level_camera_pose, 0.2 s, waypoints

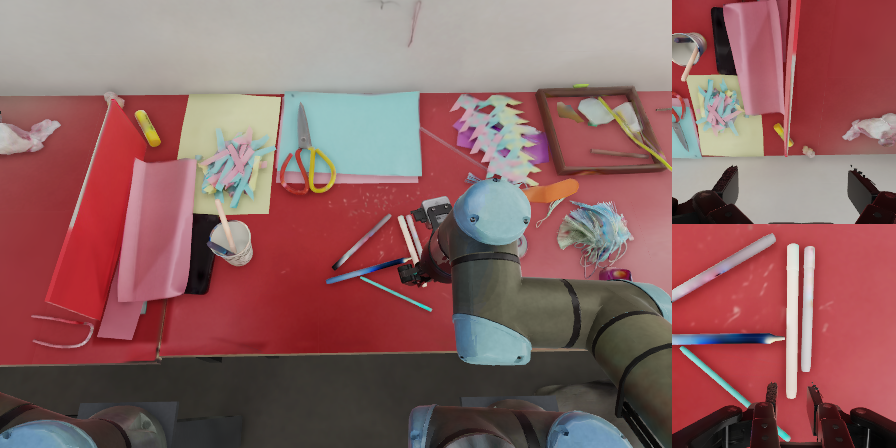R 170 710 210, -1 100 6, 97 0 25, 27. L -407 347 295, -1 89 45, -100 -1 0, 87. Camera 754, 1 91 41, 100 -1 0
R542677302499600506597500525027 L398587324499589545400499500087

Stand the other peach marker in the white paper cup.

R542683302499600506597500524026
